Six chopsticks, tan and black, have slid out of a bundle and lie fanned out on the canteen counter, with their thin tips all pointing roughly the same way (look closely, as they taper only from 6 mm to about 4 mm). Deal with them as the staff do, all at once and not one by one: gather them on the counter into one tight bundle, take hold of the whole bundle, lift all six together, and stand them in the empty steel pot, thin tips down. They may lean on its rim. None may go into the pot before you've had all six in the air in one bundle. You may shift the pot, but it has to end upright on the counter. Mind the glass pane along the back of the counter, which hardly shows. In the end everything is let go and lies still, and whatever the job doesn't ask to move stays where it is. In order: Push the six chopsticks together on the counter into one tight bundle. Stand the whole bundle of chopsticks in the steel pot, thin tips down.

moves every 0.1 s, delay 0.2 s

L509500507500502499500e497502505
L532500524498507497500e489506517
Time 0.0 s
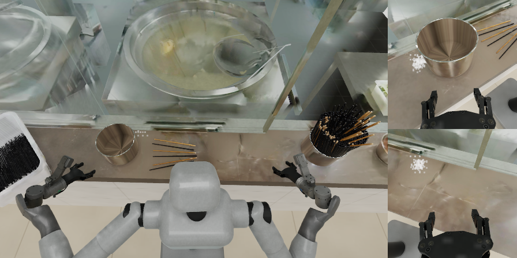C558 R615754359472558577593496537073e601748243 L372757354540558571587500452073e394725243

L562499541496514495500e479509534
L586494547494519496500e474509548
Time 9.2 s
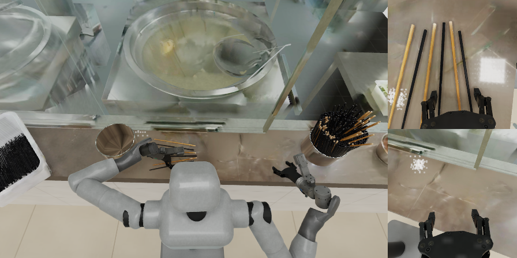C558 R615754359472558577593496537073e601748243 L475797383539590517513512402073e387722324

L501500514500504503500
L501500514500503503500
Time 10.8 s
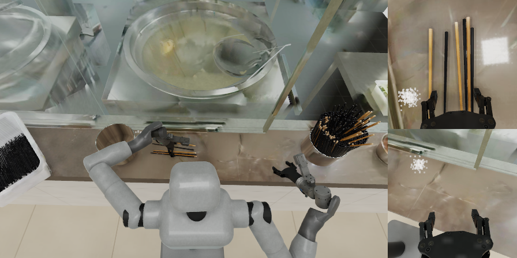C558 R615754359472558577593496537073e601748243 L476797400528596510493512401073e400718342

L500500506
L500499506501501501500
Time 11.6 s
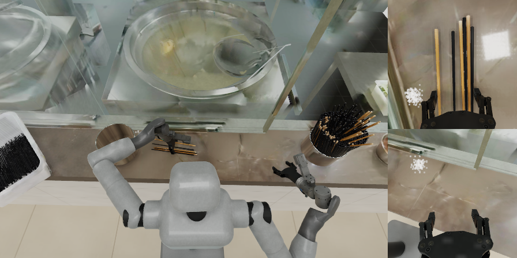C558 R615754359472558577593496537073e601748243 L477797404525596509488512401073e403716345

L500501504496501502500
L500501505496501502500
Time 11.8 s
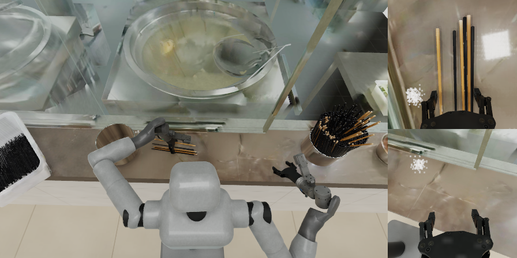C558 R615754359472558577593496537073e601748243 L477797404524597508488511401073e404716345

L499501504497501501500e509491507
L499501504497501501500e510490507
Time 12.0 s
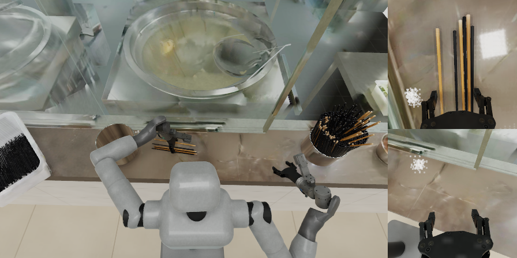C558 R615754359472558577593496537073e601748243 L477797405523597505486508401073e406715347

L497500506496501503500
L499501506495501503500
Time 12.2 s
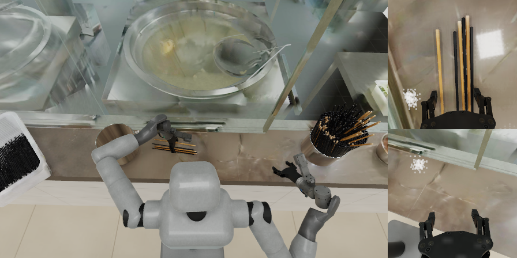C558 R615754359472558577593496537073e601748243 L477798405523597502486506401073e408714349

L500501505497500501500
L499500502
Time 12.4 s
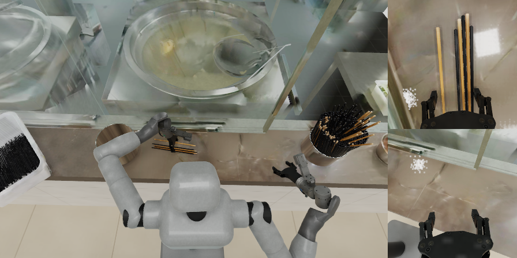C558 R615754359472558577593496537073e601748243 L477798407521598498484501401073e411713350

Le501494501
Le502495501
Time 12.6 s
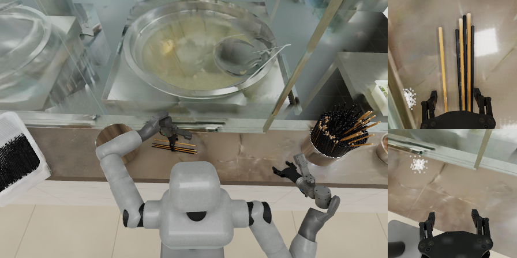C558 R615754359472558577593496537073e601748243 L477798407521598497484500401073e412713351

L499500501
hold
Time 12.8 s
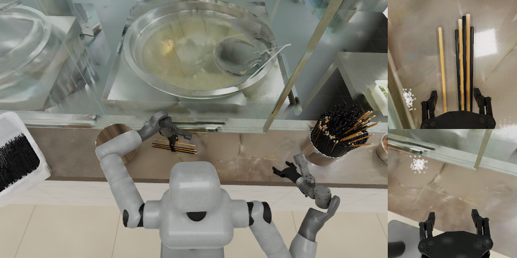C558 R615754359472558577593496537073e601748243 L477798407521598497485500401073e412712351

hold
hold
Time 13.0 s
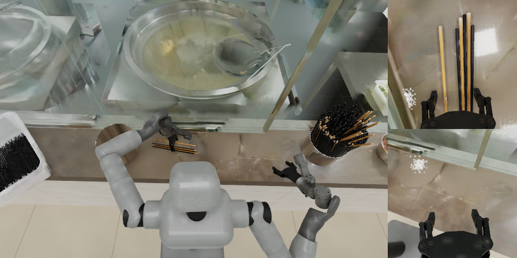C558 R615754359472558577593496537073e601748243 L477798407521598497485500401073e412712351

hold
hold
hold
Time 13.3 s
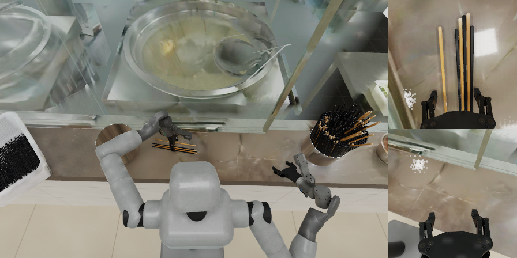C558 R615754359472558577593496537073e601748243 L477798407521598497485500401073e412712351

hold
L500500501500500500460
L500500501500500500460
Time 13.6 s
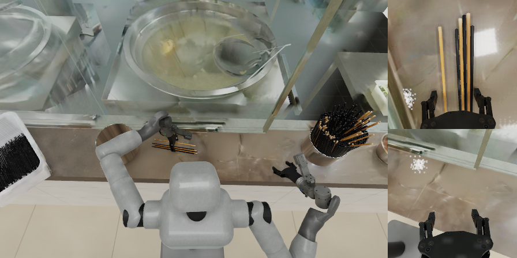C558 R615754359472558577593496537073e601748243 L477798407521598497485500401073e412712351

L499500500500500500460
L499500500500500500460
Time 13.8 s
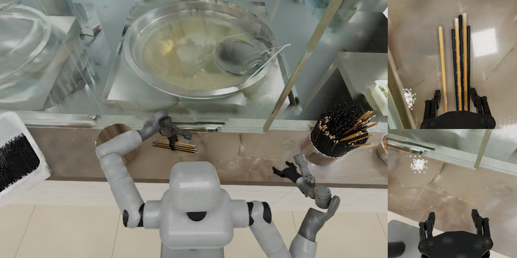C558 R615754359472558577593496537073e601748243 L477798407521598497485500401050e413712351

L500500500500500500466
L500500500500500500466
